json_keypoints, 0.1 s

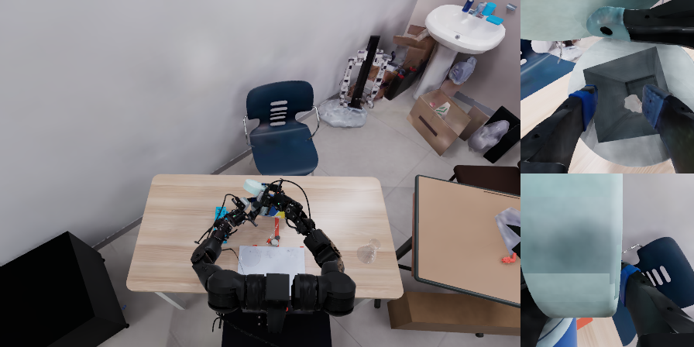R 468 68 236, 68 66 -30, 66 -37 66, 32. L 430 86 177, 66 -74 -14, -74 -67 -1, 36. Camera -186 32 1369, 54 3 -84, 3 -100 -2
{"right": {"points": [386.1, -11.7, 272.5, 451.0, 77.8, 218.8, 485.1, 58.4, 253.0]}, "left": {"points": [350.5, 174.2, 193.2, 409.3, 67.2, 176.7, 451.0, 104.7, 177.3]}}

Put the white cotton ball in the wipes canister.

{"right": {"points": [386.1, -11.7, 272.3, 461.3, 71.8, 229.1, 474.5, 64.3, 242.2]}, "left": {"points": [350.7, 174.0, 192.7, 404.9, 63.7, 176.1, 452.3, 104.8, 176.4]}}
